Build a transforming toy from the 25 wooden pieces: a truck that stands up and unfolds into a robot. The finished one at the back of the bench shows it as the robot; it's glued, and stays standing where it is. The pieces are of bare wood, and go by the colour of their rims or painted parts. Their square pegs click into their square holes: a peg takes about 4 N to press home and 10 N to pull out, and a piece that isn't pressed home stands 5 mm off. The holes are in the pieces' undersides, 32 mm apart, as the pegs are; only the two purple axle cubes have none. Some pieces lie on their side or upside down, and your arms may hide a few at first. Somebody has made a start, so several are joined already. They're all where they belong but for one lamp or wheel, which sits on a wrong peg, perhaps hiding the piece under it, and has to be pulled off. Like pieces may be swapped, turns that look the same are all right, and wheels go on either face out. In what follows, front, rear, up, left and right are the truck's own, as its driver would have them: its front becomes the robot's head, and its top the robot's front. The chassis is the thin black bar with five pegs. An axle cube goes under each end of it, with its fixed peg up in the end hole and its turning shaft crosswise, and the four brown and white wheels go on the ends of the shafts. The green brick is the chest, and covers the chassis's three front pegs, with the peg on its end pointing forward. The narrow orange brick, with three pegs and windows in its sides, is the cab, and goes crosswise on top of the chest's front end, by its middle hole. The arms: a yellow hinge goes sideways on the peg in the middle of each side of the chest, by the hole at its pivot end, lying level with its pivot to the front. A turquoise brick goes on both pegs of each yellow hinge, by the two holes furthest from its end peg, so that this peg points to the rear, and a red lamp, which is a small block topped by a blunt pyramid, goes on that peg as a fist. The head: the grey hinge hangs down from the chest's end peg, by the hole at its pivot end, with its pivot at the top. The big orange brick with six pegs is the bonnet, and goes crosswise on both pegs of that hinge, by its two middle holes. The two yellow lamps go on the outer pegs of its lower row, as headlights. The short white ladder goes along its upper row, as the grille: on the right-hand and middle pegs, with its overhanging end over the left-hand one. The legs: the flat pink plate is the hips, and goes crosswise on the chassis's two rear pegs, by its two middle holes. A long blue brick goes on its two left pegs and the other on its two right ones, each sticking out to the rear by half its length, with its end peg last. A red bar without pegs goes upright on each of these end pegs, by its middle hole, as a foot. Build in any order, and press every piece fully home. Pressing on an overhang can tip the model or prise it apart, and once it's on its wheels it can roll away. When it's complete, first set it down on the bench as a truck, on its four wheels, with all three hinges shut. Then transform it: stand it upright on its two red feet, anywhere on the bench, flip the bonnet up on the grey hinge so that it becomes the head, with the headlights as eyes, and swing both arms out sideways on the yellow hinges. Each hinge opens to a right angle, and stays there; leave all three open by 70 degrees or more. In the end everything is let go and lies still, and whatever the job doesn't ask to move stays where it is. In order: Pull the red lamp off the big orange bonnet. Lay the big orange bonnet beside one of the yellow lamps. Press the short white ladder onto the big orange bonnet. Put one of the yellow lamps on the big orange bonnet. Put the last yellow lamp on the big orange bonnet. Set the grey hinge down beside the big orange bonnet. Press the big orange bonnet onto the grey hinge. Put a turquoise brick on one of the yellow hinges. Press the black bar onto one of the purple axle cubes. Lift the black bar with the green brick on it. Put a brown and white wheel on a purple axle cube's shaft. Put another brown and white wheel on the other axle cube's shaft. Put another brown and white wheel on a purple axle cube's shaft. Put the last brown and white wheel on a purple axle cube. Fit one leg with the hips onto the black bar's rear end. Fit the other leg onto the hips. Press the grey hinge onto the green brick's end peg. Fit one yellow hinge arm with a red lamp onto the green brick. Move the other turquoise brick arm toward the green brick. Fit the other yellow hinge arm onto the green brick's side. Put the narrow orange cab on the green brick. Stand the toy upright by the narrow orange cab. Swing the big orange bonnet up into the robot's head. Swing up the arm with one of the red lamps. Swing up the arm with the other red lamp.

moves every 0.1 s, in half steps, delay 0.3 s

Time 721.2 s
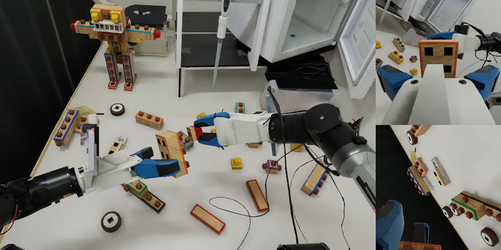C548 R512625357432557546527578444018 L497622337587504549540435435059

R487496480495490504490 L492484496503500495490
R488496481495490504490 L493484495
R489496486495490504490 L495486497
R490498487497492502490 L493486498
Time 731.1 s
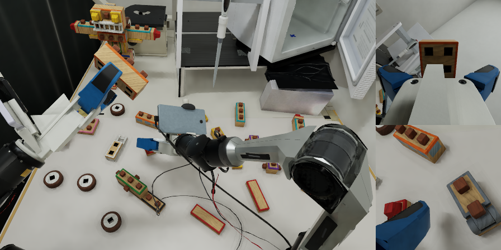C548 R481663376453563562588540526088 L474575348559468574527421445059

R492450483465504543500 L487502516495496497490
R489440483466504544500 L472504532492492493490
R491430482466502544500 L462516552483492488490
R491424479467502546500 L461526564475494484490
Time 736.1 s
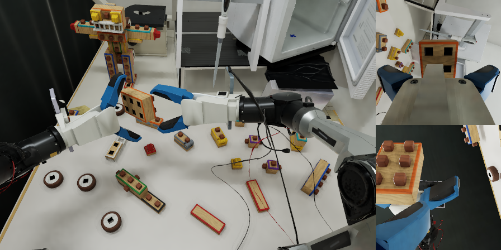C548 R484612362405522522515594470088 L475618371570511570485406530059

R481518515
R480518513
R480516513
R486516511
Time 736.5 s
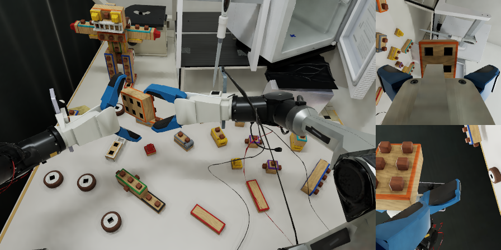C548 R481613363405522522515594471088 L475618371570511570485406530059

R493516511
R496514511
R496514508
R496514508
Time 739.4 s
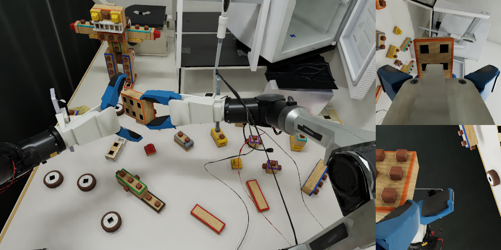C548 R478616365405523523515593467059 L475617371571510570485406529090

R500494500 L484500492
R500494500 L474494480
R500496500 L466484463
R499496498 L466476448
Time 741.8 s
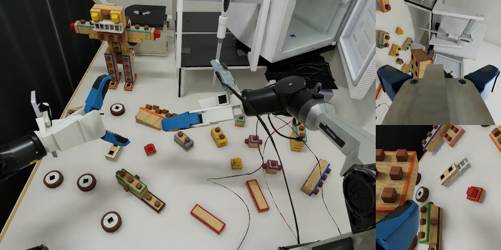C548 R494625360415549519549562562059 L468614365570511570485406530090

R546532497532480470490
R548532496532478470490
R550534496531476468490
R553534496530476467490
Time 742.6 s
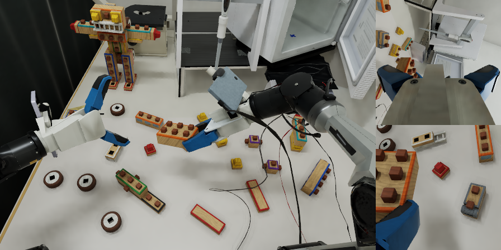C548 R508635357429568517540519590059 L468614365570511570485406530090

R562526505528474465490
R563524506528474465490
R566520506527472466490
R566520506526472465490
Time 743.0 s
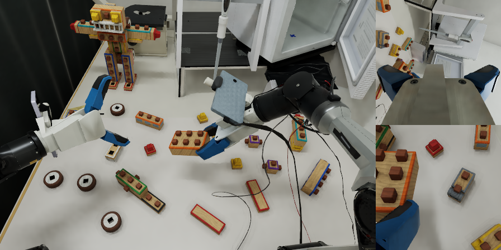C548 R516639356439577517527500596059 L468614365570511570485406530090

R569518507524472463490
R570516511524472463490
R571512513523472464490
R571508513523470464490
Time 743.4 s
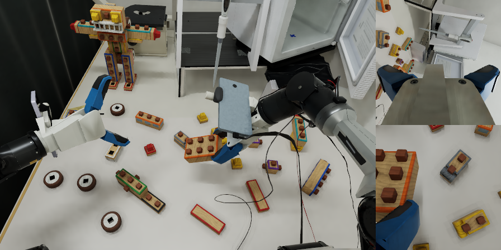C548 R526642355450585518509484598059 L468614365570511570485406530090

R572504514522470463490
R576502516523470461490
R578500518523470461490
R578496518520470461490
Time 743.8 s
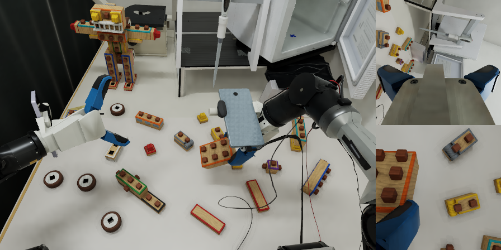C548 R536644355463591520488474596059 L468614365570511570485406530090

R578496518519470460490
R579494517516470459490
R578490518516470459490
R574490516516468459490
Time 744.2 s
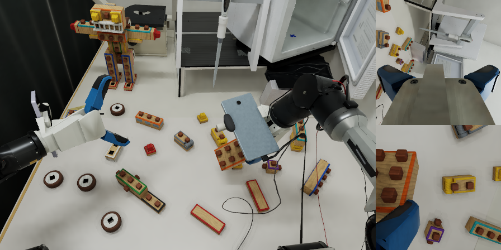C548 R546644357477594524466469589059 L468614365570511570485406530090

R571488516513468459490
R564492513510468461490
R549496510507476469490
R540498509506478472490
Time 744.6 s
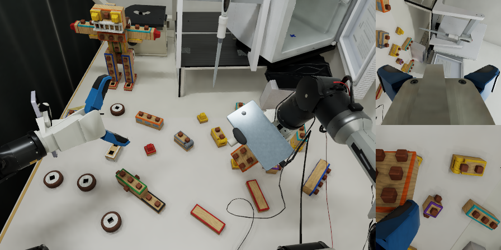C548 R557643358492596528446472579059 L468614365570511570485406530090

R535498508506478475490
R535498508504480476490
R530498509504482479490
R527500509504482479490
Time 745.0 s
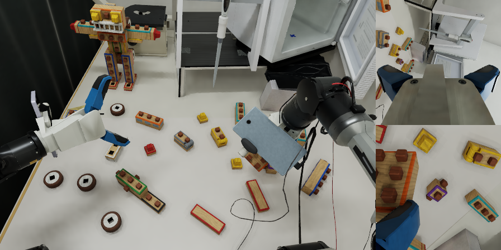C548 R564642359502595530432479570059 L468614365570511570485406530090

R526500507503480478490
R529500508503480478490
R527500509503480478490
R522500508502486483490
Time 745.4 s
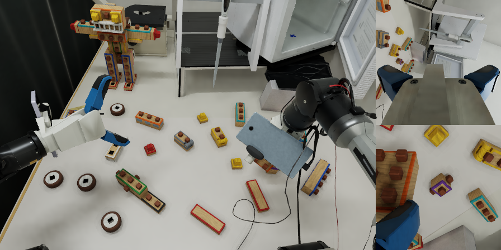C548 R567641359508595531424486563059 L468614365570511570485406530090

R516500508503492488490
R511500507504496492490
R511500507503496495490
R511500507503498495490
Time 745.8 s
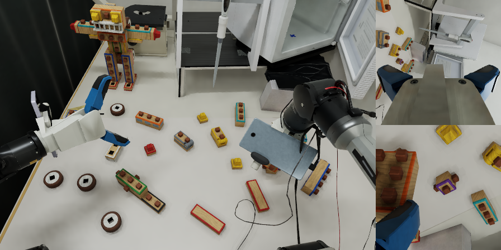C548 R570641359513594532418492557059 L468614365570511570485406530090

R509500508503498495490
R506500508
R505498509
R499498508
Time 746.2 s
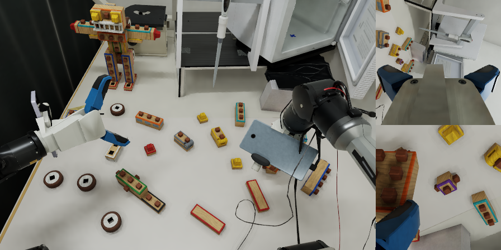C548 R570642359514594532417494556059 L468614365570511570485406530090

R498496507
R498498504
hold
hold
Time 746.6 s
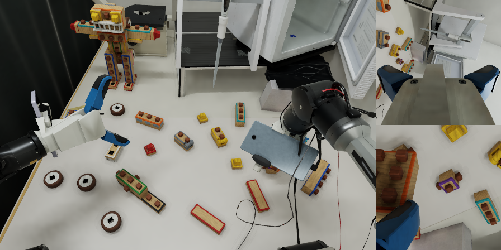C548 R571642360516593533417495555059 L468614365570511570485406530090

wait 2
R510500500499488488490
R520500502498476478490
R525498503497468470490
R527496505496464465490
R525494509496464465490
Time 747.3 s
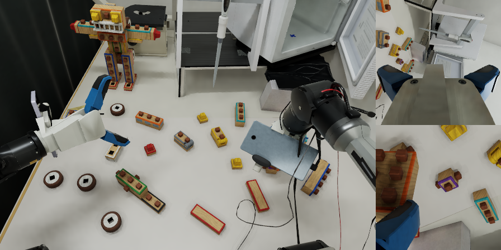C548 R572641360517593533415496553059 L468614365570511570485406530090

R525494509494464464490
R525492509494464464490
R522490508494464464490
R520488510494464464490
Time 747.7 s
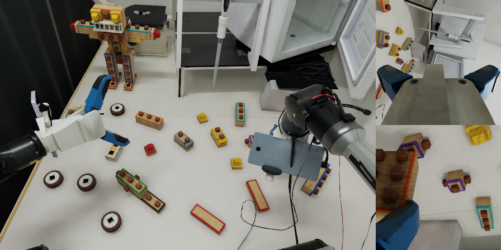C548 R575641361526589536408513536059 L468614365570511570485406530090

R519488511492464463490
R516490510492464463490
R515492509492464463490
R511498507489464463490
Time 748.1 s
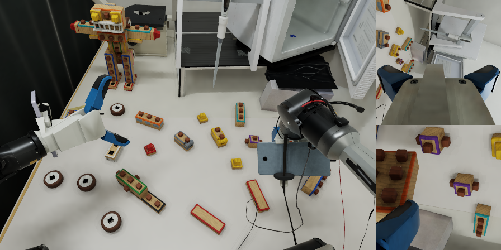C548 R578639363535584541406531516059 L468614365570511570485406530090

R505500509487464464490
R497502510487464464490
R495508507487464464490
R491516505484466464490
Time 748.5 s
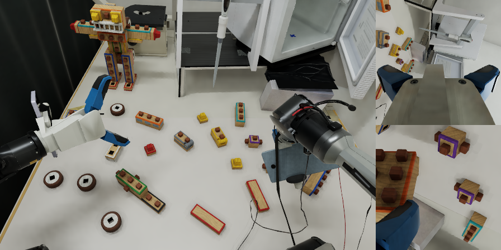C548 R579638365541579546413549495059 L468614365570511570485406530090

R488520504483466465490
R485524504482466464490
R483526501482464464490
R480528500482464464490
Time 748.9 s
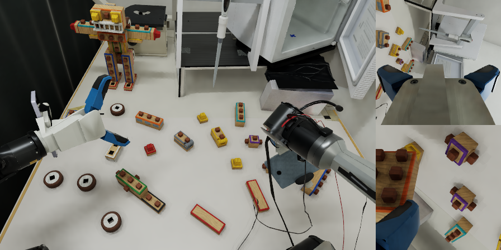C548 R577638367544574551423560478059 L468614365570511570485406530090

R478526502483464465490
R477526503483464465490
R476524501486464466490
R476524501486464466490
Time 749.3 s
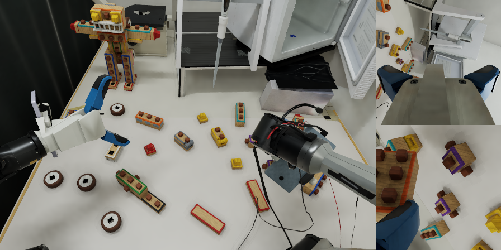C548 R572642368545570555444570456059 L468614365570511570485406530090

R474524500486464466490
R474522500487464464490
R474522500487464464490
R474522500489464463490
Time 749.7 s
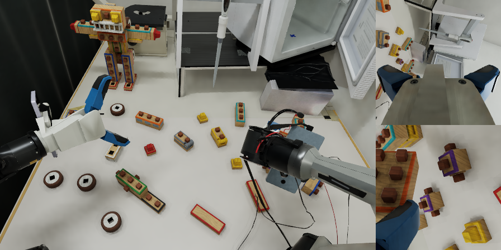C548 R566645368544567560467574441059 L468614365570511570485406530090

R476522499489464463490
R475520497489464463490
R475518497490464462490
R473518495492464463490
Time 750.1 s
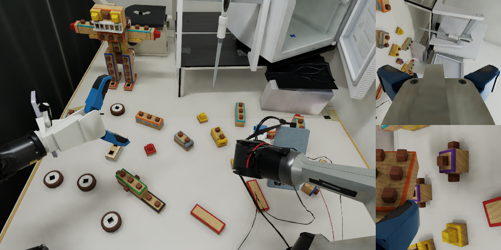C548 R560649368541563566494574433059 L468614365570511570485406530090

R475518494493466462490
R477518493493466462490
R477516493493466462490
R478516492495464461490
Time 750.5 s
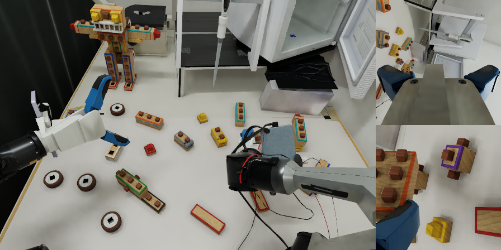C548 R554652368536560571521569431059 L468614365570511570485406530090

R477516493496464462490
R477516493498464461490
R475514491498466461490
R477514490498466461490
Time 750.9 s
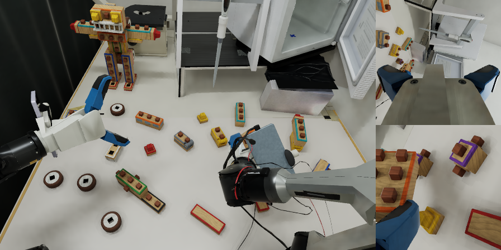C548 R547655366530557577547561436059 L468614365570511570485406530090

R479514489499466463490
R480512488500464462490
R479512489502464460490
R477512487502464460490
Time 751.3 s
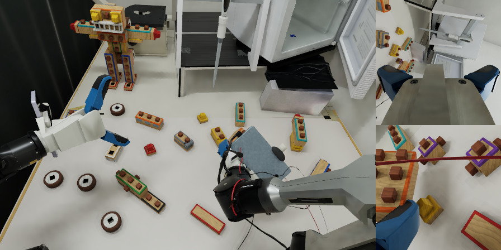C548 R542657365523555581567551447059 L468614365570511570485406530090

R477512487503466462490
R479512486503466462490
R480512485506464462490
R482512484506464462490
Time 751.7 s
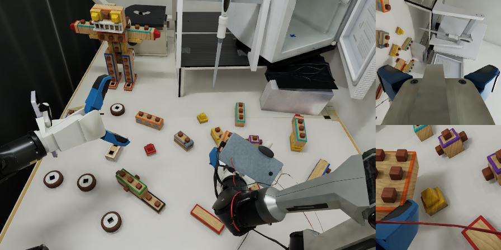C548 R536660362513552584585537463059 L468614365570511570485406530090

R482512484506464462490
R488522481503470462490
R497530480502476463490
R506522488503486472490
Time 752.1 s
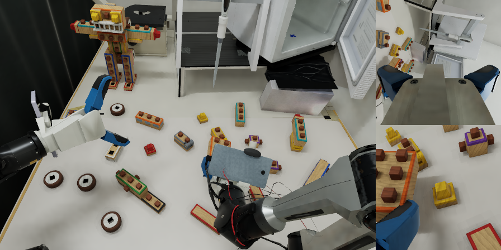C548 R529663358501551586597520487059 L468614365570511570485406530090

R513522497504494482490
R517520505506500488490
R516520508505502491490
R516516508505504493490
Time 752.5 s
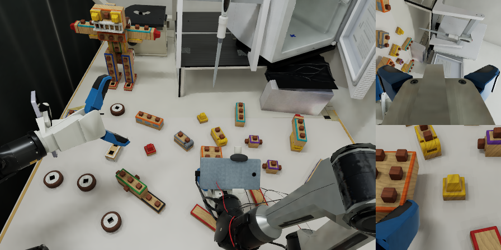C548 R526668354496552585600505501059 L468614365570511570485406530090

R515508509506504495490
R516506510506504495490
R517508509506502495490
R519512508506502495490
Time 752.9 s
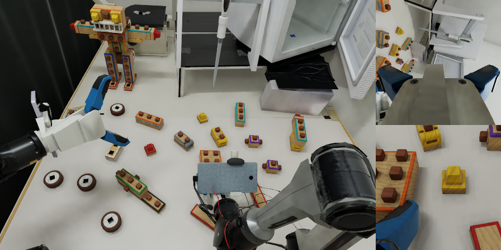C548 R526672353497553585600502502059 L468614365570511570485406530090

R517516505503502495490
R517516505503504495490
R517514502501504494490
R517512499501504494490
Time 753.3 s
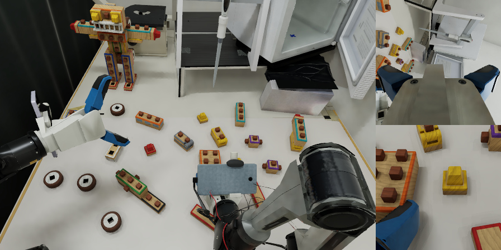C548 R526673354496551586600503503059 L468614365570511570485406530090

R517512499498502494490
R517512499498502494490
R519512498498502494490
R516512498498504494490
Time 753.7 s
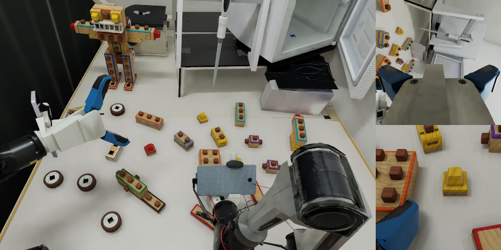C548 R526673355496549587600503503059 L468614365570511570485406530090

R514510499
R512510499
R514510499
R514510499
R514510499
R514510499
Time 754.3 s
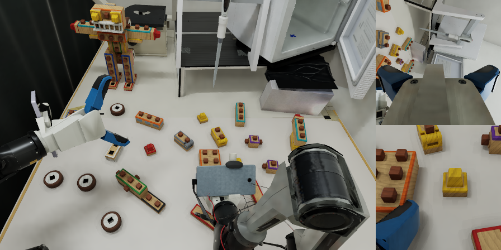C548 R526674355496549587600501503059 L468614365570511570485406530090

R514510499
R514510499
R514510499
R514510499
R514510499498504497530 L488498520510494510463
R514510499498504497530 L477496541520486520463
R511496491499502498524 L465496558528478529478
R506476485500502500505 L459496568529476533500
R501462479501500502500 L455500569527474535500
R499448476 L452502568526474536500
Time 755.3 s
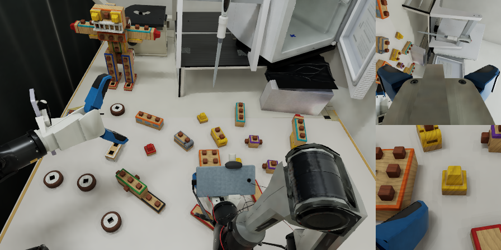C548 R526675354497550587600500503086 L467614367567510573490403523056

R496452488507500502500 L451506567521474537500
R498460501508500501500 L451506564520476538500
R497466510510502503500 L449512561517476540500
R496468511510502503500 L449516558515476542500
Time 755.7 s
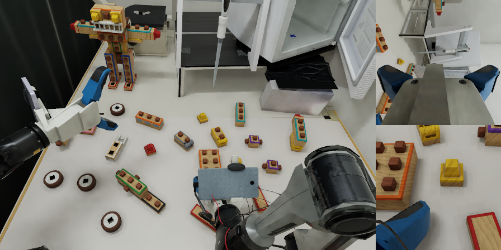C548 R527673350497553585600500504088 L460614377555510583507401508054

R496468511510502503500 L449522555512478544500
R497468512511502504500 L451526551507478545500
R496474511508502504500 L452530546504480548500
R498484507 L453534540501482547500
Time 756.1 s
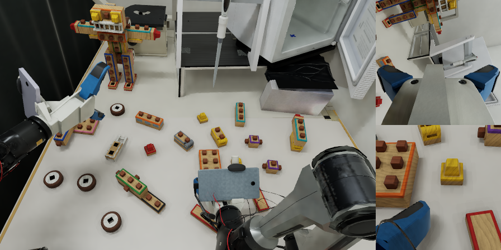C548 R527672349497553585600500504088 L452616385542513590529404500054

R497492502 L455540533497486548500
L458546528494488548500
L463550521491490547500
L467554516488492550500
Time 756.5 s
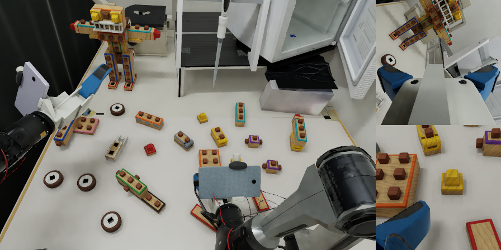C548 R527668350497550587600501503088 L445621392529520594552415502054

L472556509484496548500
L475560504481500548500
L483562495479504544500
L487564490477508546500
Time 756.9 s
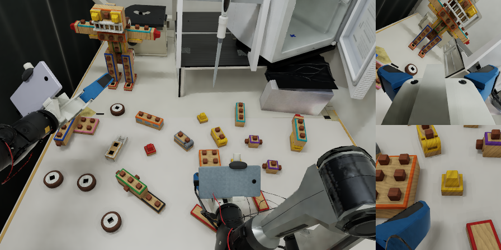C548 R527668350497549587600501503088 L439629394518530594573432508054

L494564482476512547500
L495564478475516545500
L502562470473520544500
L507562464472524539500
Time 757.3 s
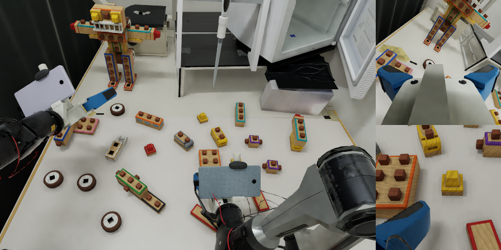C548 R527668350497549587600501503088 L436639392511544589586451514054

L515560458472526535500
L518558455470528533500
L523556451471530531500
L525554447471532531500
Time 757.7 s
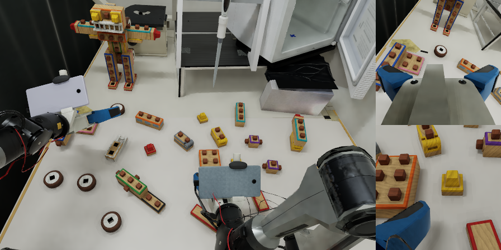C548 R527668350497549587600501503088 L436648387508558581596474509054

L526548449473534527500
L524540453477532523500
L522532460481528518500
L515520473487518513500
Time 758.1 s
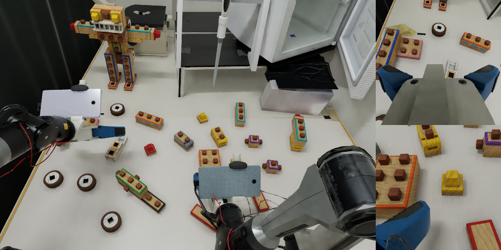C548 R527668350497549587600501503088 L440657379510571569599490496054

L513516477489516509500
L511514479489514509500
L512514480489516509500
L511514481491514507500
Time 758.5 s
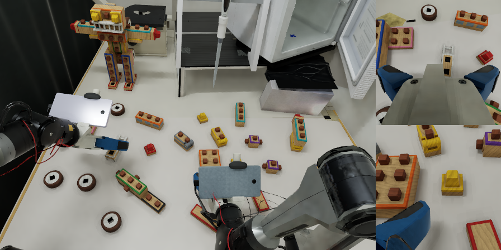C548 R527668350497549587600501503088 L443661373513578561599497484054

L511512481491514507500
L511512481492514509500
L511512481492514509500
L509512485492510506500
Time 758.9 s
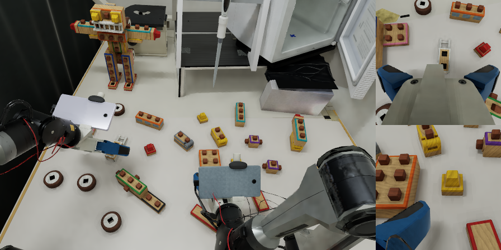C548 R527668350497549587600501503088 L444662370514581557598498478054

L505508491495508504500
L503506495497506502500
L502506496497504502500
L500504497
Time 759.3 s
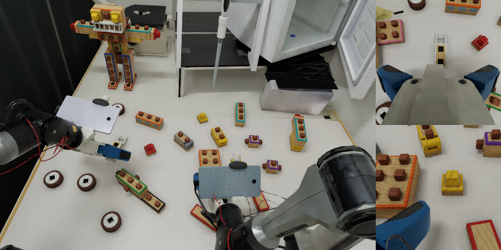C548 R527668350497549587600501503088 L445663368515583554596500474054

L499504498
L499504498
hold
hold
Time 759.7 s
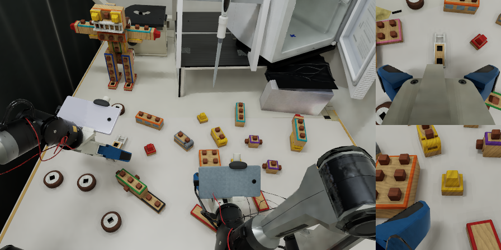C548 R527668350497549587600501503088 L446663367516583553596500473054

hold
hold
L502520506
L505534509501500502500
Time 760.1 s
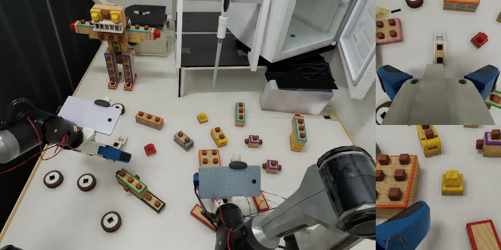C548 R527668350497549587600501503088 L446664367515584552596500472054

L504538512
L504536512
L504530512
L503526510
L502524509
